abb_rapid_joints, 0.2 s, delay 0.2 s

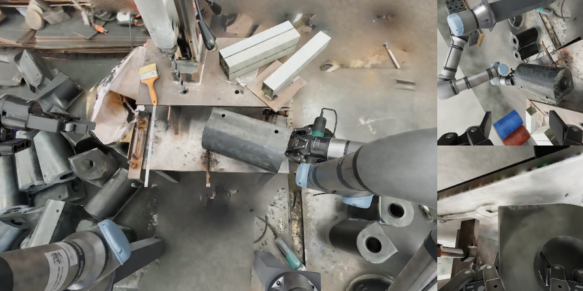R joints -98 -137 -126 9 150 111, 499 -280 93, 25 84 -49, -95 31 4, 51. L joints -47 -89 -111 -127 49 273, 390 252 396, 0 -91 -41, 44 37 -82, 78. Camera 213 -112 893, 30 8 -95, 10 -99 -5
T_ROB_R: MoveAbsJ [-97.6,-137.2,-126.0,9.2,149.7,110.6], vmax, fine, tool0;
T_ROB_R: g_MoveTo 50.7;
T_ROB_L: MoveAbsJ [-46.6,-88.7,-111.2,-127.3,48.7,272.6], vmax, fine, tool0;
T_ROB_L: g_MoveTo 77.6;

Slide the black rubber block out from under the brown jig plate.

T_ROB_R: MoveAbsJ [-99.1,-135.6,-126.2,6.5,150.8,108.4], vmax, fine, tool0;
T_ROB_R: g_MoveTo 9.0;
T_ROB_L: g_MoveTo 77.2;
